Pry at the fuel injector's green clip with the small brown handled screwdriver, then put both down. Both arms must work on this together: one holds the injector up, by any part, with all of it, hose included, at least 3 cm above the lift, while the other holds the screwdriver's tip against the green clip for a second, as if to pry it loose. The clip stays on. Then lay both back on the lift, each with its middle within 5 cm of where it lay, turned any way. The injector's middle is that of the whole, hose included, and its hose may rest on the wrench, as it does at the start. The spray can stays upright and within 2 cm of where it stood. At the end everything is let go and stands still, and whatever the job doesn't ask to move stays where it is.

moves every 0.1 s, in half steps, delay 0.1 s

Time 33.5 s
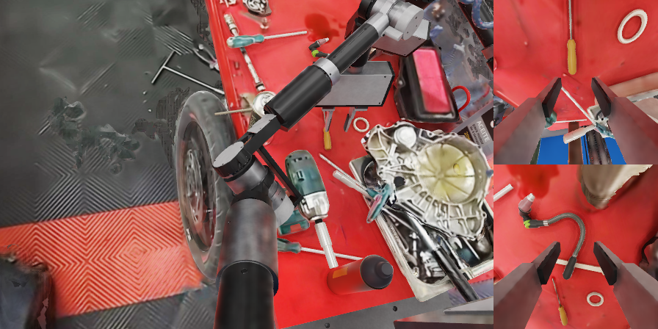C568 R589693401493598519598510484038e656642325 L570692349508596472600492502036e510633302

done
